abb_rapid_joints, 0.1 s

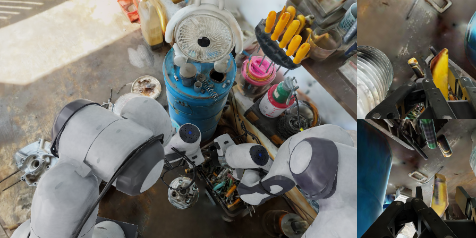R joints -15 51 11 -134 -79 200 -11, 398 -55 246, 7 47 -88, -99 14 0, 50. L joints -20 39 -3 -136 35 173 38, 399 34 235, 0 4 -100, 99 -11 0, 27. Camera 162 1 1286, 36 9 -93, 20 -98 -1
T_ROB_R: MoveAbsJ [-14.5,50.6,11.5,-133.7,-79.2,200.2,-11.4], vmax, fine, tool0;
T_ROB_R: g_MoveTo 50.1;
T_ROB_L: MoveAbsJ [-20.3,38.9,-3.1,-135.7,35.0,173.1,37.7], vmax, fine, tool0;
T_ROB_L: g_MoveTo 27.1;

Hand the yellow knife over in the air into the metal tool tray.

T_ROB_R: MoveAbsJ [-14.4,50.4,11.3,-134.2,-79.1,200.2,-11.5], vmax, fine, tool0;
T_ROB_R: g_MoveTo 49.5;
T_ROB_L: g_MoveTo 0.1;
